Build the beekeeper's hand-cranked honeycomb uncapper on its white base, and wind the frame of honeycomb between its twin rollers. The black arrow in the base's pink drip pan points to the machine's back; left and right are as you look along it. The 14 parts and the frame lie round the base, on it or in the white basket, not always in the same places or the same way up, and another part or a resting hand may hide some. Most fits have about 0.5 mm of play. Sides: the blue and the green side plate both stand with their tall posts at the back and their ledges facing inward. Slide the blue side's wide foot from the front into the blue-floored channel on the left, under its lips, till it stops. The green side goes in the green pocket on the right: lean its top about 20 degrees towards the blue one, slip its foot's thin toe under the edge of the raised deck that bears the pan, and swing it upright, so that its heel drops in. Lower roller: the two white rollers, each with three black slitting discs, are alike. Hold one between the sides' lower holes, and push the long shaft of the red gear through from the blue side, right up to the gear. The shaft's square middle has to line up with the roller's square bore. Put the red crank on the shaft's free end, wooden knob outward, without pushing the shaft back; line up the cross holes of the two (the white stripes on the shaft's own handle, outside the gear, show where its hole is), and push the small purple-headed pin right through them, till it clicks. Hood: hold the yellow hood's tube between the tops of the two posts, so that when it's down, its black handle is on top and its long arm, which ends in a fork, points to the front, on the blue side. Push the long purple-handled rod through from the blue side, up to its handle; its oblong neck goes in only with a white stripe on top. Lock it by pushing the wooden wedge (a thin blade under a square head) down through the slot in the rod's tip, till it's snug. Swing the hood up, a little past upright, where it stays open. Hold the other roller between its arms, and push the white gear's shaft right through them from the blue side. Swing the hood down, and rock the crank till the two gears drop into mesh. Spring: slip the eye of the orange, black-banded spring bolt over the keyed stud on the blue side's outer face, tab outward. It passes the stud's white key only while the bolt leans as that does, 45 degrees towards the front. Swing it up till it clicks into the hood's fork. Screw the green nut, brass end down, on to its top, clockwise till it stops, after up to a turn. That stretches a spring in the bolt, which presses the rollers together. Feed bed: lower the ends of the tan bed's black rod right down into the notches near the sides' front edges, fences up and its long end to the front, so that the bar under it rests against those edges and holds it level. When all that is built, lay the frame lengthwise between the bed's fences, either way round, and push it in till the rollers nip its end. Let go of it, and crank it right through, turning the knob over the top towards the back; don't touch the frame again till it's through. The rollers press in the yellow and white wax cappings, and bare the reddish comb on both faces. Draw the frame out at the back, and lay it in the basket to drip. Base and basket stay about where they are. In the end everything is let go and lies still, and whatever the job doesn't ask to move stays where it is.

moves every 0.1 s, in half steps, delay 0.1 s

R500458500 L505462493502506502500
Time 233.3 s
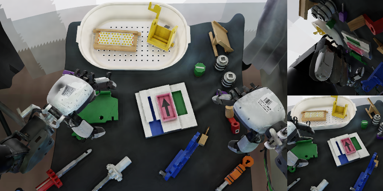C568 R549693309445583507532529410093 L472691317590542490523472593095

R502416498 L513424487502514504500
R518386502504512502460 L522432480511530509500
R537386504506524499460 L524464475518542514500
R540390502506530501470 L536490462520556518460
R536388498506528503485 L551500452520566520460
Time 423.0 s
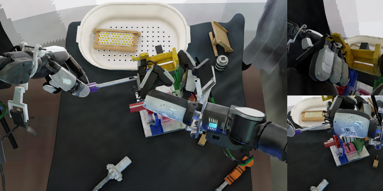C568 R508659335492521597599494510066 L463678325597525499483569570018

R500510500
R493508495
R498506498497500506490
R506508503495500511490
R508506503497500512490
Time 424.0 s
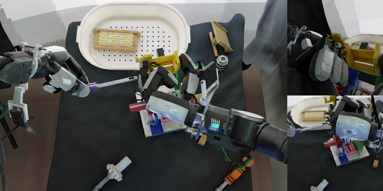C568 R509663335490522597600503509066 L462678325597525499483569570018

R500516500
R500516500
R500508500
hold
hold
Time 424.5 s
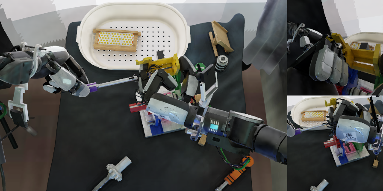C568 R509666335490523597600502509066 L462678325597525499483569570018

hold
L506500501
L512500501
L512498501
L514498501498502498490
L516498500
L516498500
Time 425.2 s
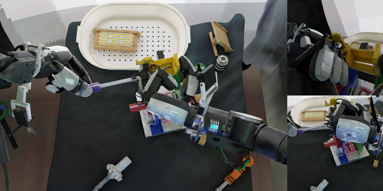C568 R509666335490522597600503509066 L464678325597525498483570569018

L508498501
hold
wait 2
R504500502 L504498498
R508500503502502500490 L508498495498500500490
R508500503 L506498495
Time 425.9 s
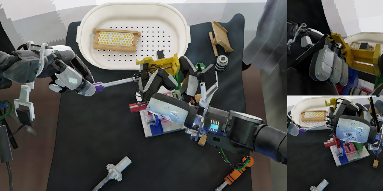C568 R509666335490522597600503509066 L466678325597525498483571569018

R506502501 L504500498
R504500502
R504500502
R504500504
R504500504
R504500502
hold
L506500499
L510500501
L516500502
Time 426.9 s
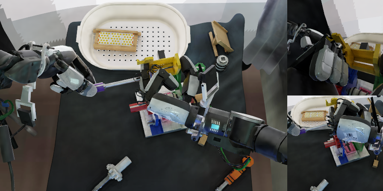C568 R510666335490522597600503509066 L467678325597524498483571568018

L512498503
L512498501
L512498503
L514498502
L514498501
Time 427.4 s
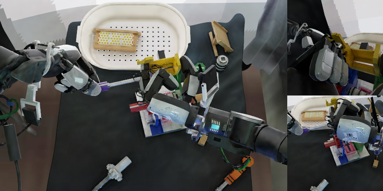C568 R510666335490522597600503509066 L470678326597525498483571569018

L514500502
L517500506
L515498506
L517498506
L519498504
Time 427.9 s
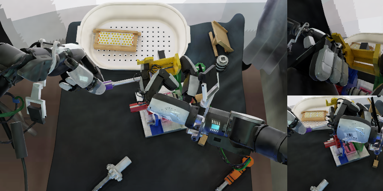C568 R510666335490522597600503509066 L472678327597525498483571568018

L519496504
L512496503
L513498505
L517498504
L519498504
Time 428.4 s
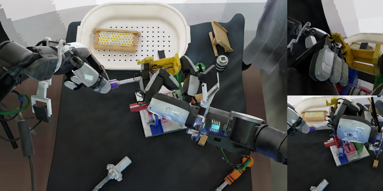C568 R510666335490522597600503509066 L475678327597525498483571568018

L512498503
L512496503
L515496504
L519498504
L514498502
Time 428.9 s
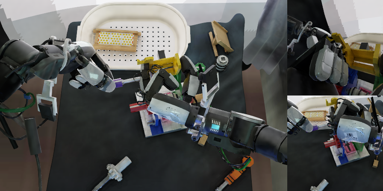C568 R510665335490522597600503509066 L478678328597525498483571568018

L514498502
L515496504
L519496504
L512498503
L514498502
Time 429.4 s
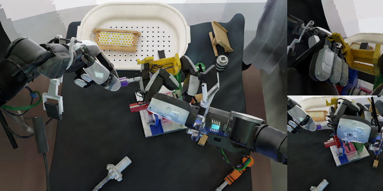C568 R510665335490522597600503509066 L481678329597525498483571568018

L515498504
L519498504
L512496503
L512496503
L515496504
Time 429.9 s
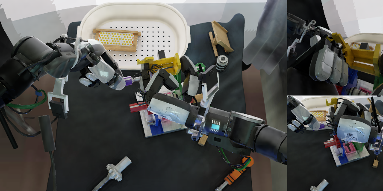C568 R510665335490522597600503509066 L484678329597525497483571568018

L519496504
L514496502
L512498503
L512498503
L514496502
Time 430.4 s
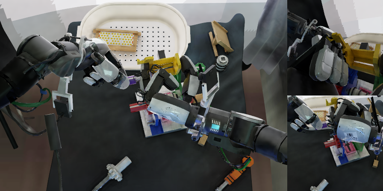C568 R510665335490522597600503509066 L486678330597525498483571568018

L515496504
L510496503
L508498501
L504498502
L504498502
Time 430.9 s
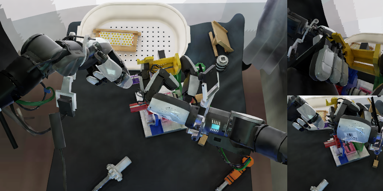C568 R510665335490521597600503509066 L488678330597525497483571568018

L504498502
L504498502
L504498500
L504496500
hold
hold
hold
L500498502
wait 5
R494500505486498498490
R491498509471498495490
R493496513473500493490
R495494513481500494490
R495496513483500496490
R491498511481498494490
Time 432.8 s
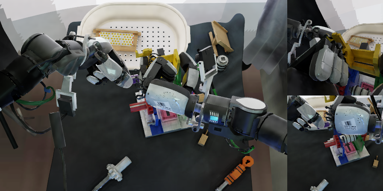C568 R509666339492543590600501509066 L488678330597525497483571568018

R489500511477498494490
R489496509485498496490
R490496505
R492498501
R492500499
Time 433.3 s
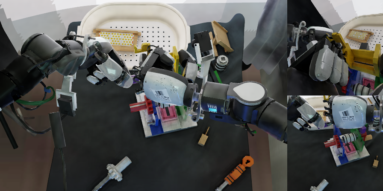C568 R509666340493555584600500509066 L488678330597525497483571568018

R494500497
R494500497
R494500499
R494500499
R494500497
R496500498
R496500498
R496500498500498500521
R498500498500498500521
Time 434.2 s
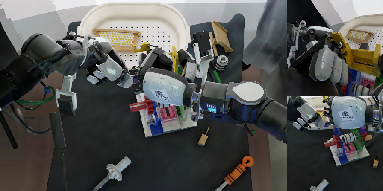C568 R508666340493554584600499509066 L488678330597525497483571568018

R498500498500500500517
R502500500500500500510
R504500500500500500506
R506500501500502500505
hold
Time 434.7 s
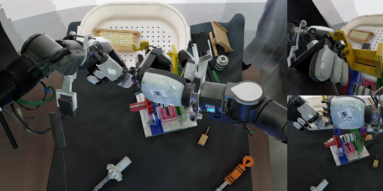C568 R508666340493554584600499509077 L488678330597525497484571568018

hold
hold
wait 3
R514468476
R527438455
R549440453502498500471
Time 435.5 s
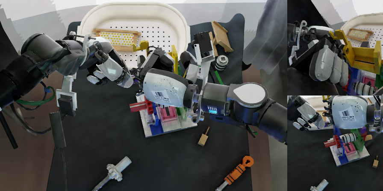C568 R509663338493555583600499508078 L488678330597525497484571568018

R566462459504498500471
R571484464502502500479
R573492466500502500492
R572498462
R568500463
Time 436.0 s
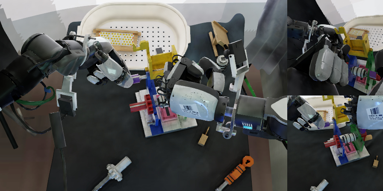C568 R522656328492553584599500510053 L488678330597525497484571568018

R573504464
R572506462
R568508463
R568512463
R568516463
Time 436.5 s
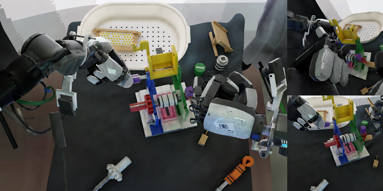C568 R537656320491553584599500510053 L488678330597525497484571568018

R565516465
R544512477
R534512482
R530514483500500498500
R531516485
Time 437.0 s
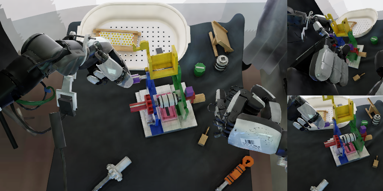C568 R548659313492553585599499510053 L488678330597525497484571568018

R527512487
R523510491
R519508492
R517508494
R515506492
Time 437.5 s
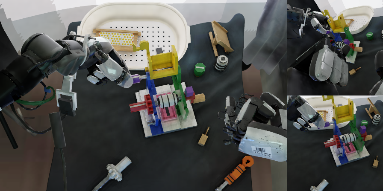C568 R553662310492553584600499510053 L488678330597525497484571568018

R515506494
R513506495
R510504497
R504502500
hold
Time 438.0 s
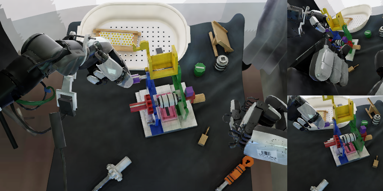C568 R556663309492554584600499510053 L488678330597525497484571569018

hold
L504500502
L510502503
L517502504
L515500504
L512500503
L512500503
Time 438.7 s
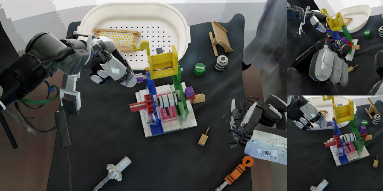C568 R556663309493554584600499509053 L490678331597525497484571568018

L514500502
L514500502
L510500501
L506500501
L506500501
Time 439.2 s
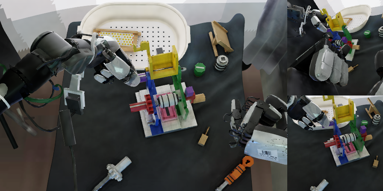C568 R556663309493554584600499509053 L492678331597525497484571568018

L504500502
L504500502
L504500502
L504500502
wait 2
R487518493486508503483
R475534489473514507483
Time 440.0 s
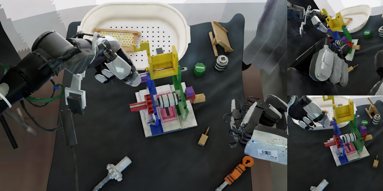C568 R556664309494557582600499507048 L493678331597525497484571568018

R466538485469516507488
R464536488469516507500
R469536489471516507500
R469534489473516507500
R468536487471516507500
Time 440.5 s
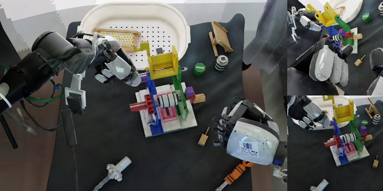C568 R550673306501577564599506491037 L493678331597525497484571568018

R469536489469516507500
R469536489469516507500
R469536491470514505500
R471538491470516505500
R473536495472516505500
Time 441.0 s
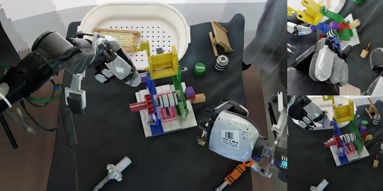C568 R544682304504592539596507474037 L493678331597525497484571568018

R473538495470516505500
R471538493471516507500
R471538495470516505500
R471536493470516505500
R480522498486508503500
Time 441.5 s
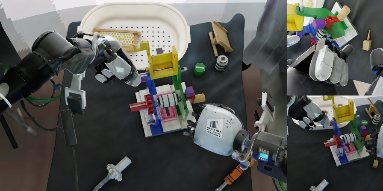C568 R539690302502599513591504459037 L493678331597525497484571568018

R488522499492504501500
R494526497490504501500
R494526497492504501500
R494522497494502501500
R496520496494502501500
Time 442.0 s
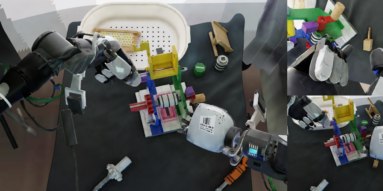C568 R536696301501600506589502455037 L493678331597525497484571568018

R496518496494502501500
R496518496494502501500
R496518496494502501500
R498514498
R498506500
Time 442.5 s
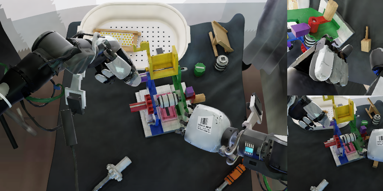C568 R535699301500600501588501453037 L493678331597525497484571568018

hold
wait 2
R498512498
R498518498
R497520494
R496518496
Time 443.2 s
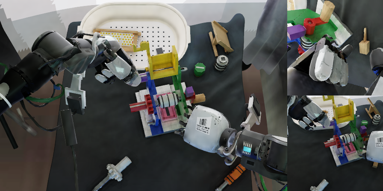C568 R535702301501600501588500453037 L493678331597525497484571568018

R496516496
R498518498
R498518498
R498510498
R498504498
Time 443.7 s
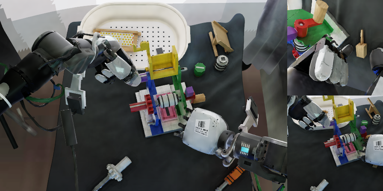C568 R535705301501600501588500453037 L493678331597525497484571568018

hold
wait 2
R500506498
R500510498
R500514498
R500500500
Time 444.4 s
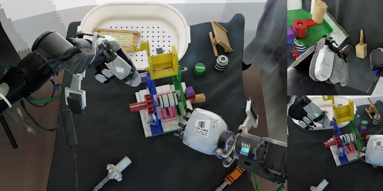C568 R535706301499600501588502452037 L493678331597525497484571568018

R500500500500500500500
hold
hold
hold
hold
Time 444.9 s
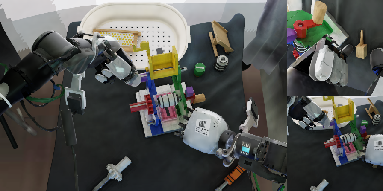C568 R535706301499600501588501452037 L493678331597525497484571568018

R500502498500500500465
R500502498500500500465
R498500500500500500479
R500498502500500500489
R500498500500500500489
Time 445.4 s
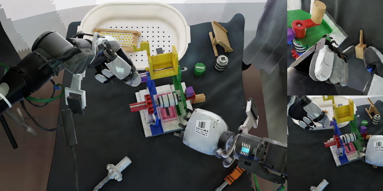C568 R535706301499600501588501453014 L493678331597525497484571568018

R500500500500500500489
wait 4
R500480500
R500462498
R504450504
R504448504
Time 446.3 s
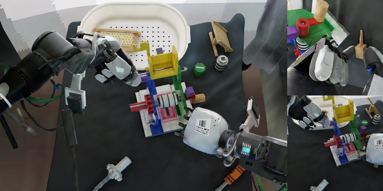C568 R535702300499600499588500452014 L493678331597525497484571568018

R507468505
R505486506
R504496502
R502498500
hold
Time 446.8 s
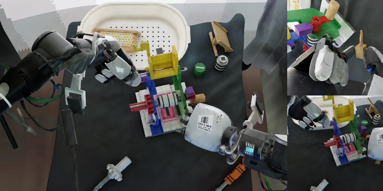C568 R535697301500600501588501453014 L493678331597525497484571568018

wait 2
R496468517490510515490
R493438533479518530490
R492412561480522538490
R495408569474526543490
R491412571471528549490
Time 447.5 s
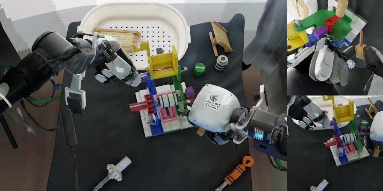C568 R532683306471594481578511438014 L493678331597525497484571568018

R488418572468530554490
R483428568464530554490
R483434568464530554490
R483446566464530554490
R481454564462530556490
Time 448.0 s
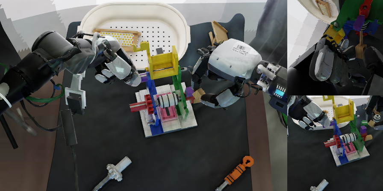C568 R528665322426560469550518415014 L493678331597525497484571568018

R480464560460530555490
R480474556461528550490
R481484548466524544490
R482494540472520539490
R483508532477516531490
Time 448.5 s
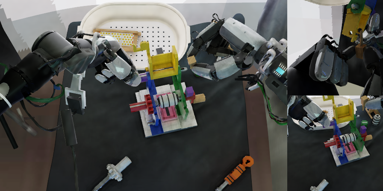C568 R525658335404514478523505403014 L493678331597525497484571568018

R487518528481514526490
R490530517488508517490
R491540509493504509490
R494530505
R496512500
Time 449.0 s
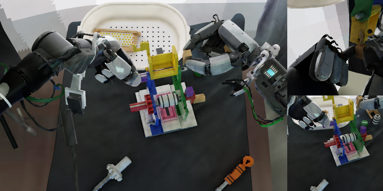C568 R523664338401500484516497401014 L493678331597525497484571568018

hold
hold
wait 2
R500506502500498502490 L500500498
R500512502 L498500496
R500518500502496500490 L498500496
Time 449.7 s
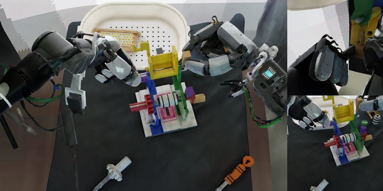C568 R524664339401499483517499401014 L493678331597525497484571568018

R500518498 L496500496
R500510498 L494500497
R500504498 L496500498
L496500498
L496500496
